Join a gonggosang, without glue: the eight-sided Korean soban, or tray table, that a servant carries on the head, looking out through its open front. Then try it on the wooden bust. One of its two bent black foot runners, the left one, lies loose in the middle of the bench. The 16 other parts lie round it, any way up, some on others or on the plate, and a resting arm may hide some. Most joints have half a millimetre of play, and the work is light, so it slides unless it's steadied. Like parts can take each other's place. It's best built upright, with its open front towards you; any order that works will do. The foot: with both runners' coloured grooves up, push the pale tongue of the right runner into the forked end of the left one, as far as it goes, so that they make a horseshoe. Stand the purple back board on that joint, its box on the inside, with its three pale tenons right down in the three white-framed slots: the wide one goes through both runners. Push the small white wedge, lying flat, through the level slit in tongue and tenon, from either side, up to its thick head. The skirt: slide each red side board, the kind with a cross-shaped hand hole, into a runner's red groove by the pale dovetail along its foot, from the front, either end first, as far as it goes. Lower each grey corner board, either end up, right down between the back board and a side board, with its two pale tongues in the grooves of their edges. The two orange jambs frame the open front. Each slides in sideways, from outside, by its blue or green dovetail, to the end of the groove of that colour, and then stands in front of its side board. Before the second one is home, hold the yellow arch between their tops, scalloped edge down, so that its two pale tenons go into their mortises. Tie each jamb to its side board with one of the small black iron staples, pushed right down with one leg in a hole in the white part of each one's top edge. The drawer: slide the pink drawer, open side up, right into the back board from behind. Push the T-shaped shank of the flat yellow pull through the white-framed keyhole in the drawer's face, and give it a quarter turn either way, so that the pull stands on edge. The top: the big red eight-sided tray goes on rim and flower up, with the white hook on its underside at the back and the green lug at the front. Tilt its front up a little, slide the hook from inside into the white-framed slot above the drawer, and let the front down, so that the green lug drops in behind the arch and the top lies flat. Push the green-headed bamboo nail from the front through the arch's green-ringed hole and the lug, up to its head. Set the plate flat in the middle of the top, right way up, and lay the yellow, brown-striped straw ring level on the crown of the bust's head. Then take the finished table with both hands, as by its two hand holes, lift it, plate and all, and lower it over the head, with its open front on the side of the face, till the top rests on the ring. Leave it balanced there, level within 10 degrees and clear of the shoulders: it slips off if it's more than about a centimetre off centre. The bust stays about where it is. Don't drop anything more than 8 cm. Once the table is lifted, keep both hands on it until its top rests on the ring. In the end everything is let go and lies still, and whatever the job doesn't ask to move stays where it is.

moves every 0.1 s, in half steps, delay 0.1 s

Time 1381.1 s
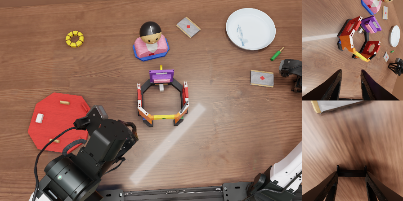C571 R624711337498600498532503595042 L483663288534575557564437544029

R511436524512498494490 L509534517
R515420530515498494490 L501540506496500505489
R513406526515498491490 L497534500493502505489
R498410522507508491490 L497524500495502503494
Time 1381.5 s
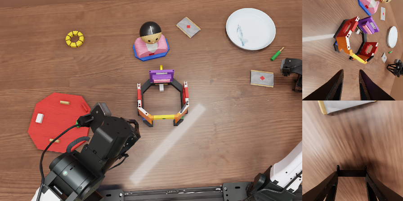C571 R624708336497600495532505595042 L485664291535573559562435544021

R485416519504520488490 L498524499496502505500
R463422514499532489490 L500520497
R444422509495542491490 L500518497
R434422509496544492490 L500518497
